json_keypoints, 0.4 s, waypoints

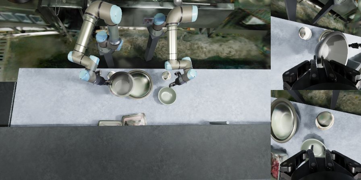R -677 -176 144, 0 30 -95, 0 -95 -30, 37. L -488 384 251, -18 -47 -86, -29 -81 50, 22. Camera -861 341 1600, 18 -11 -98, -35 -94 4
{"right": {"points": [-677.2, -211.8, 258.3, -677.0, -148.6, 152.4, -676.7, -203.3, 135.3]}, "left": {"points": [-467.0, 439.9, 355.1, -494.5, 366.5, 261.9, -482.2, 400.6, 240.8]}}

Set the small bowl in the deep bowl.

{"right": {"points": [-745.7, -278.9, 218.9, -746.1, -210.3, 117.2, -746.0, -258.0, 98.0]}, "left": {"points": [-481.0, 297.8, 328.8, -505.0, 232.9, 230.2, -499.1, 249.3, 220.1]}}
